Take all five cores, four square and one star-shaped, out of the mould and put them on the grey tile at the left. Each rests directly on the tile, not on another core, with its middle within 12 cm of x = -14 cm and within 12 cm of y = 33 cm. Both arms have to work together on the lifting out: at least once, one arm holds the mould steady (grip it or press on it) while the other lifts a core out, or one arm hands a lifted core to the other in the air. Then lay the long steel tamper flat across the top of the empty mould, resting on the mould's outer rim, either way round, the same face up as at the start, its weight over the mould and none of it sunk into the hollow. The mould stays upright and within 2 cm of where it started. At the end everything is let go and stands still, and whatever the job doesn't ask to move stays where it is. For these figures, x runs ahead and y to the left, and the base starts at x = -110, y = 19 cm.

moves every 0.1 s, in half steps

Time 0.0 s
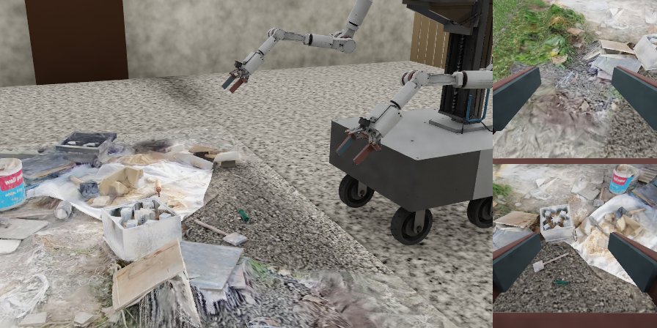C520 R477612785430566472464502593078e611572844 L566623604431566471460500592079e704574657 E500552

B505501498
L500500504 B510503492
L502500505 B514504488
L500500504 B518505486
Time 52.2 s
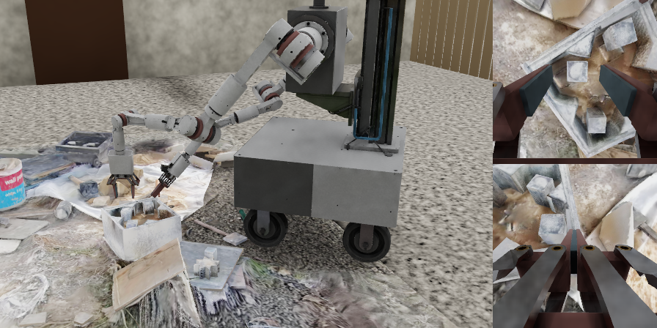C520 R404710745435572475465500594000e528627809 L381700718497598520600503502056e454610651 E500552

R501504502
R501504502
R503502501
R503502503
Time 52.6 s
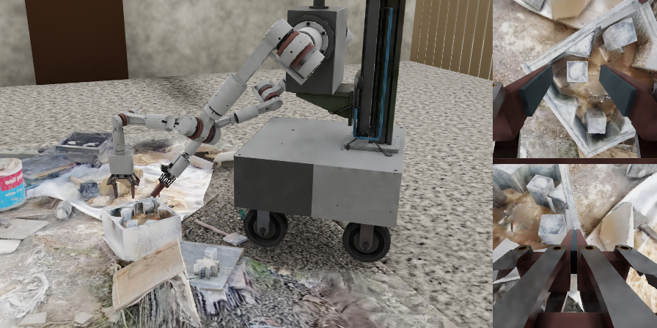C520 R404710745435572475465500594000e528627809 L381700718497598520600503502056e454610651 E500552

R503504503
R503504503
R501504502
R501504502 L500512500
R503502501 L501524497
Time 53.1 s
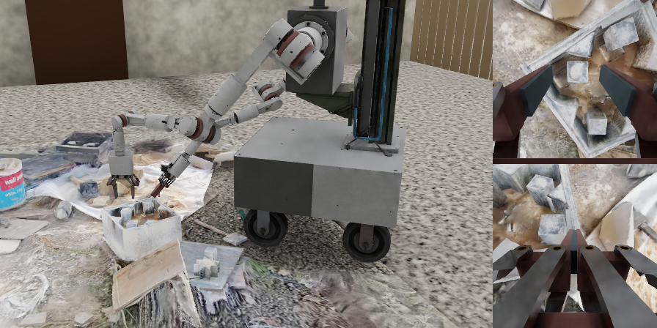C520 R404710745435572475465500594000e528627809 L381701718497598520600503502056e454610652 E500552

R503504501 L502528499
R503504501 L502528499498500501500
R503502503 L502528499
R503504503 L502520499
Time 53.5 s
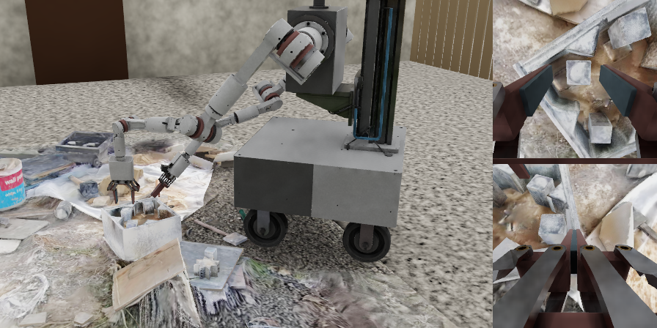C520 R404710745435572475465500594000e528627809 L381707718496598520600503502056e455611654 E500552

R503504501 L502522499
L500526500
L503528501
R501504502 L503528501
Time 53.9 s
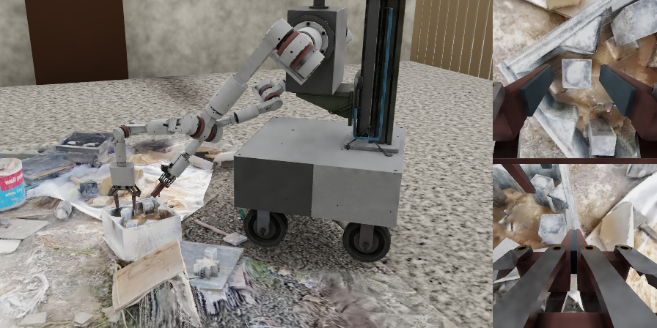C520 R404710745435572475465500594000e528627809 L382713718497598519600503502056e455611656 E500552

R501504502 L500528500
R503504503 L500516500
R503502503 L502504499497500499460
R503504503 L500500500498500501460
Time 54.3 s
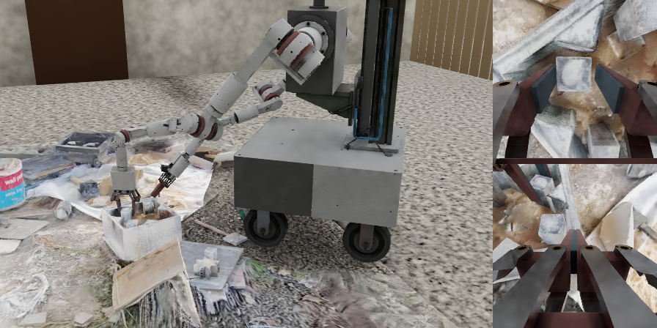C520 R404710745435572475465500594000e528627809 L382716718497598519600503502041e455610658 E500552

L499500503500500500460
L500502500500500500466
L500500500500500500466
L500500500500500500466
R501504502 L500472500
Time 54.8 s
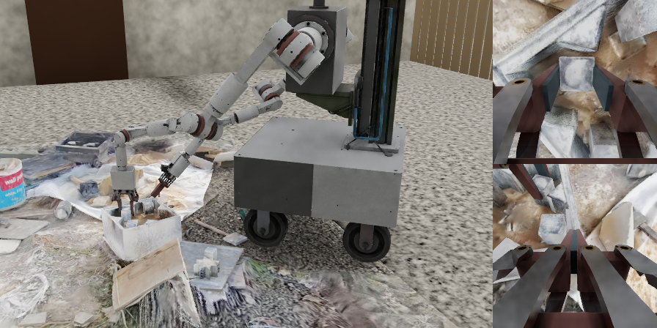C520 R404710745435572475465500594000e528627809 L382715718497598519600503501035e455610658 E500552

L500444500
R503502501 L497434499
R503504503 L497434499
R503504503 L517422482502484499490
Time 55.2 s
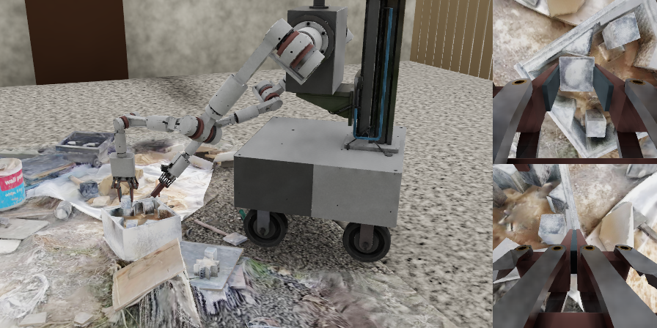C520 R404710745435572475465500594000e528627809 L383700718497598519600503504035e455612651 E500552

R503504501 L536412463502468499490
R501504502 L552422445500464500490
L565438435500464500490
R503502503 L569442433502464499490
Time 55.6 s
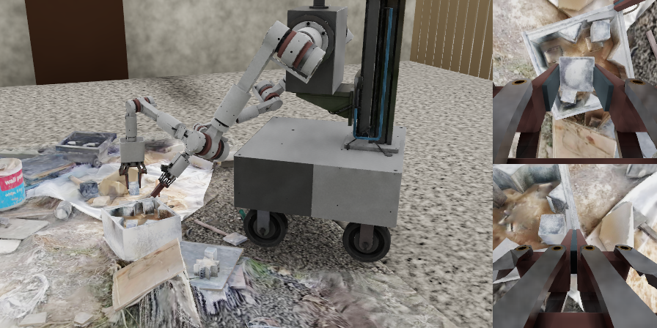C520 R404710745435572475465500594000e528627809 L395684707492598518595502531035e462620635 E500552

R503502503 L569444433502464499490
R503504501 L567442434500464500490
R503504501 L567442436500464500490
L539468464502480499490
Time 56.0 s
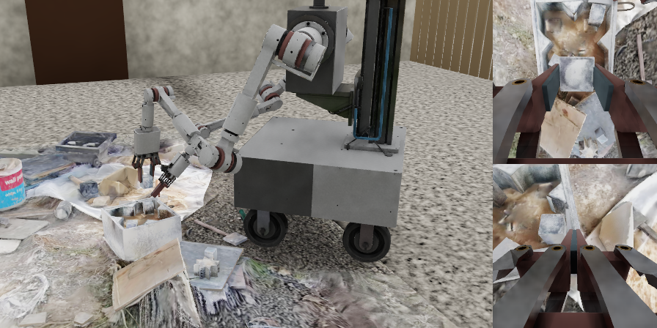C520 R404710745435572475465500594000e528627809 L408673694489598515584501554035e471626624 E500552

R503504501 L511494490
R501504502
hold
R503504501
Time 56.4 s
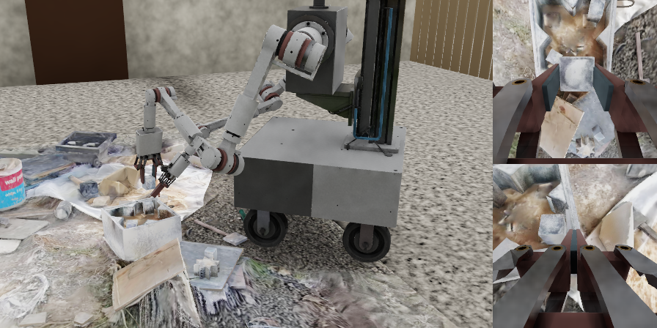C520 R404710745435572475465500594000e528627809 L410673693489598515584500555035e473627623 E500552

R503504503
R503502503
R503504501
R503504501
L499506492498498501490e501498491
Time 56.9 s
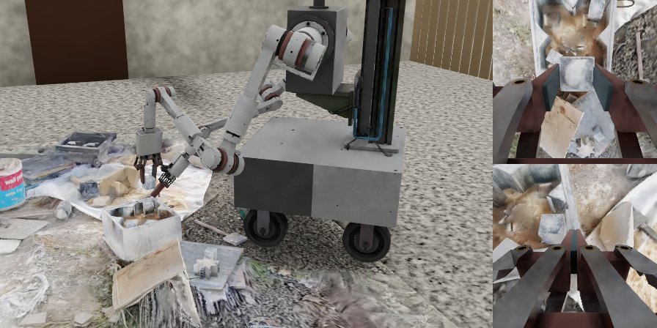C520 R404710745435572475465500594000e528627809 L410673693489598515583501555035e473627621 E500552

R503504503 L499524471497490505490e509498463
R501504504 L505548444495484510490e521494424
R501504502 L518568420493482511490e532484393
L536580404493480511490e538470372
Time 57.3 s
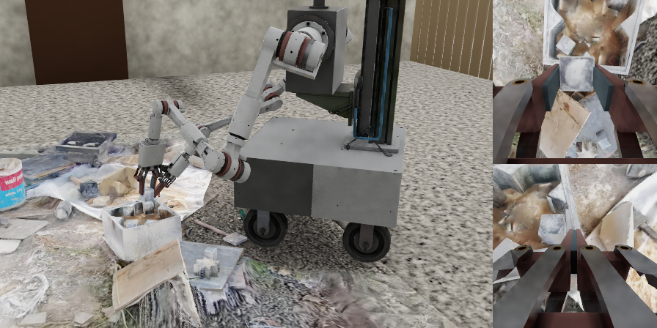C520 R404710745435572475465501594000e528627809 L410682682479597511575508565035e477623605 E500552

R503504503 L559584397494480508490e543452362
R503504503 L586584398497486503490e542434360
R503504501 L609578403501490497490e539420369
R503504501 L626568410502490493490e532412384
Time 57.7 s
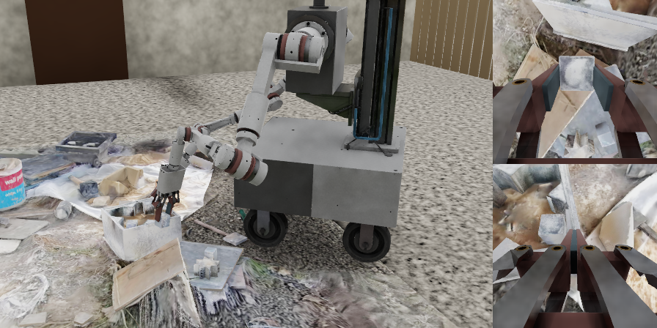C520 R404710745435572475465500594000e528627809 L428698663476597510567509574035e485610579 E500552

R503502503 L634554422503492489490e520410407
R503504503 L627540437503494484490e512418429
R501504502 L604526451504496486490e507434451
L563514469501498491490e503458472
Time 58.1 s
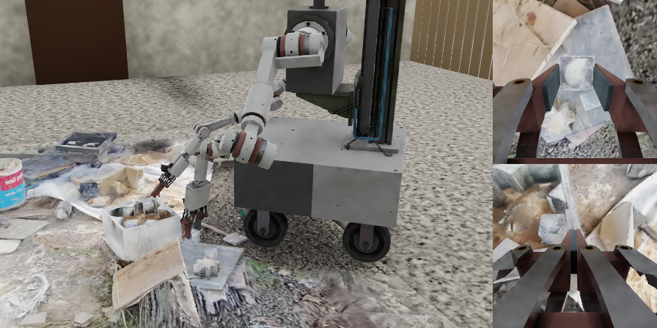C520 R404710745435572475465501594000e528627809 L453707652485598511564501577035e488596565 E500552

R503504501 L527506485e501484489
R503504501 L503500497
hold
R503504503
R503504503
R503504501
hold
R503502503
R503502503
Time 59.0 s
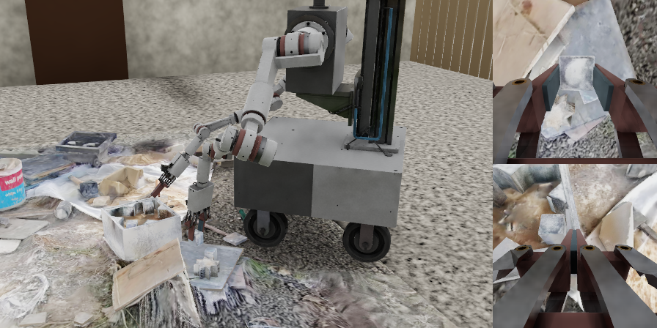C520 R404710745435572475465500594000e528627809 L455707651486598511564500577035e488594564 E500552

R501504502
R501504502
R503504501
R507522515 L500512500
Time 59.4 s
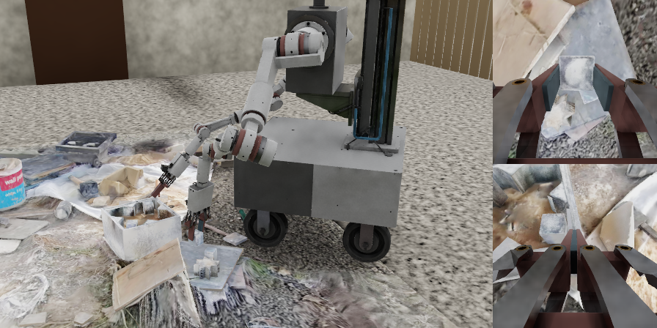C520 R404709744435572475464500593000e528627809 L454707651486598511564500577035e489594564 E500552

R501506504 L500524500
R507530523503502495500 L502528499
R502512508 L502530499
R501504504 L502528499
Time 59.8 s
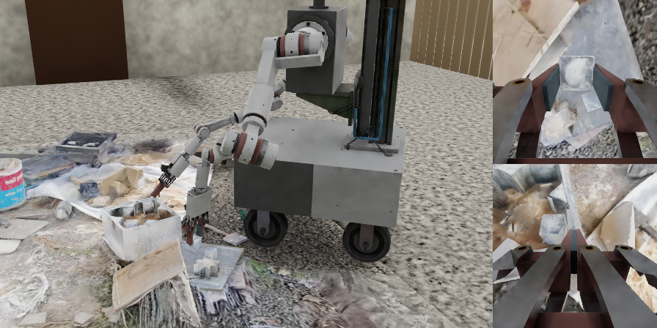C520 R404710745435572475465501594000e528627809 L453712651485598511563501577035e490597565 E500552

R501504504 L501528502e519526506
R503504503 L501528502e521528508
R503504503 L501528502
L500528500
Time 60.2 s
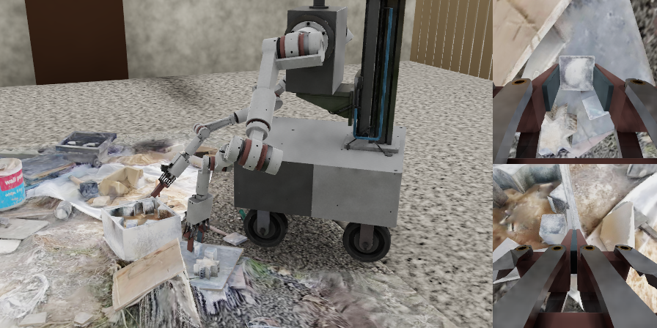C520 R404710745435572475464501593000e528627809 L453718651485598511564501577035e492602567 E500552

L500528500
L501516502500500500514
L503504501500500500514
L500500500500500500513
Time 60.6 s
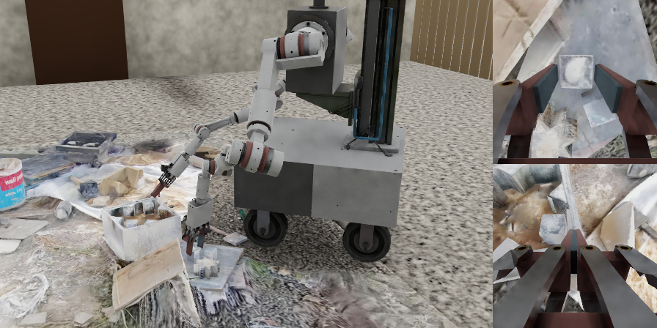C520 R404710745435572475464501593000e528627809 L453721651485598511564501577046e493604568 E500552

R501504502
hold
R503502501
R503504503
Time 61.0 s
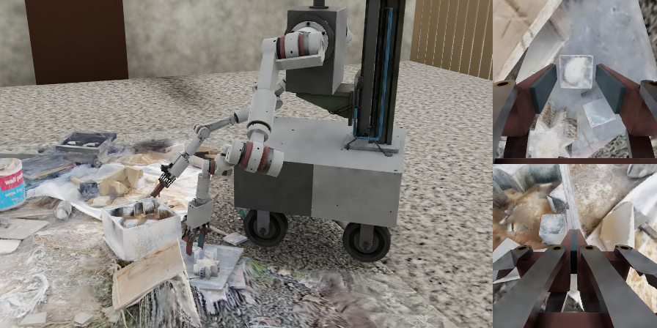C520 R404710745435572475464501593000e528627809 L453721651485598511564501577047e493603568 E500552

R501504504 L500468500
R501502504 L500436500
R503504503 L477416514497516499500
R503504501 L453410530495532497500
